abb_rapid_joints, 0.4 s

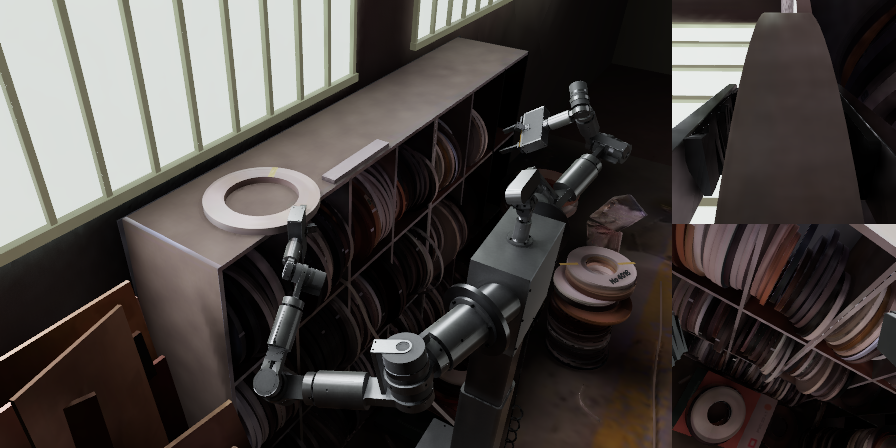R joints 133 46 -48 -109 128 108 17, 261 -608 582, 81 -1 -59, 27 -88 39, 96. L joints 13 53 -32 -101 -57 34 70, 672 133 512, 46 -89 0, 0 0 -100, 39. Torso joints 306. Base. Camera -314 1438 1587, 45 -69 -56, -84 -55 0
T_ROB_R: MoveAbsJ [133.0,46.0,-47.6,-109.3,128.1,107.7,17.1], vmax, fine, tool0;
T_ROB_R: g_MoveTo 95.8;
T_ROB_L: MoveAbsJ [13.5,53.5,-31.9,-100.7,-57.1,34.4,69.9], vmax, fine, tool0;
T_ROB_L: g_MoveTo 39.3;
Set_torso [305.9];
Set_base [0.0,0.0,0.0];

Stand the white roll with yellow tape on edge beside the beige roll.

T_ROB_L: MoveAbsJ [13.3,53.7,-31.6,-100.0,-57.6,34.1,70.4], vmax, fine, tool0;
T_ROB_L: g_MoveTo 38.9;
Set_base [-0.1,0.0,0.0];
